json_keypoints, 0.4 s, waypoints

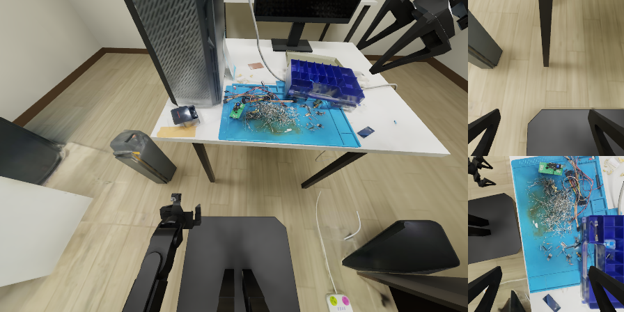R 533 -249 223, 10 44 -89, 98 -21 0, 99. L 309 222 -233, 65 0 -76, -1 -100 0, 99. Base. Camera 220 27 349, 50 0 -87, 0 -100 0
{"right": {"points": [521.5, -302.7, 329.8, 475.2, -237.0, 222.7, 591.5, -261.9, 223.1]}, "left": {"points": [230.7, 222.0, -141.4, 308.4, 162.3, -232.8, 309.1, 281.5, -232.3]}, "base": [0.0, 0.0, 0.000]}

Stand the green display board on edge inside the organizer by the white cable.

{"right": {"points": [521.3, -302.6, 329.7, 475.1, -237.1, 222.4, 591.5, -261.9, 223.2]}, "left": {"points": [230.7, 222.2, -141.5, 308.4, 162.2, -232.8, 309.4, 281.4, -232.3]}, "base": [19.4, 4.3, 0.000]}
